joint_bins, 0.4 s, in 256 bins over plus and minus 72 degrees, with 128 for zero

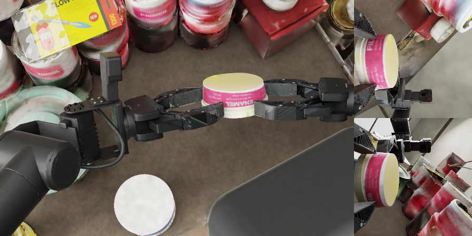R joints 31 -37 -3 -112 -59 27 42, 315 -145 188, 47 86 -21, 50 -45 -74, 81. L joints -47 40 -84 -89 81 18 -37, 337 -72 190, -9 -97 -22, -66 -11 74, 78. Camera 105 100 1107, 24 -10 -96, -40 -92 0

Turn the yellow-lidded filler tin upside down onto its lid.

121 118 133 121 143 130 124 175 116 127 123 128 108 129 122 176
